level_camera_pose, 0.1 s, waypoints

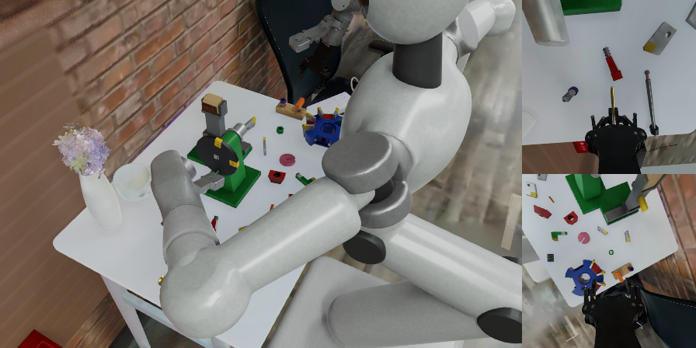R 140 807 1116, -35 93 -12, -61 -13 78, 68. L -181 950 627, 0 100 0, 87 0 -49, 5. Camera 983, 0 73 68, 100 0 0
R535702529465593488439487578068 L455738407500600500587500451005

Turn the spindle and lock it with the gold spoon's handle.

R530699524455588485441484579059 L455738407500600501587500451000
